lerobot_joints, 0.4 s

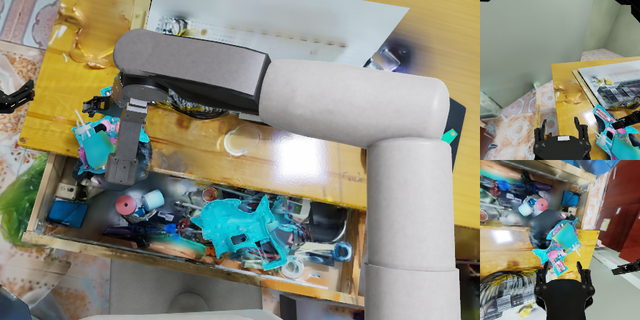R joints 96 4 -114 -76 4 -13 48, 418 137 204, 9 33 -94, 9 94 34, 69. L joints 8 20 -20 -117 1 53 -42, 469 317 239, 79 -24 -57, -30 -95 -1, 70. Camera 153 0 966, 23 -12 -97, -3 -99 12
{"right_j1.pos": 95.6, "right_j2.pos": 3.8, "right_j3.pos": -114.2, "right_j4.pos": -76.3, "right_j5.pos": 4.3, "right_j6.pos": -13.0, "right_j7.pos": 47.8, "right_grip.pos": 98, "left_j1.pos": 7.6, "left_j2.pos": 20.2, "left_j3.pos": -19.8, "left_j4.pos": -116.8, "left_j5.pos": 0.9, "left_j6.pos": 52.8, "left_j7.pos": -42.2, "left_grip.pos": 100}

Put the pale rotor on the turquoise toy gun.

{"right_j1.pos": 98.4, "right_j2.pos": 5.2, "right_j3.pos": -110.9, "right_j4.pos": -77.8, "right_j5.pos": 6.3, "right_j6.pos": -13.4, "right_j7.pos": 51.6, "right_grip.pos": 100, "left_j1.pos": 7.6, "left_j2.pos": 20.2, "left_j3.pos": -19.8, "left_j4.pos": -116.8, "left_j5.pos": 0.9, "left_j6.pos": 52.8, "left_j7.pos": -42.2, "left_grip.pos": 100}
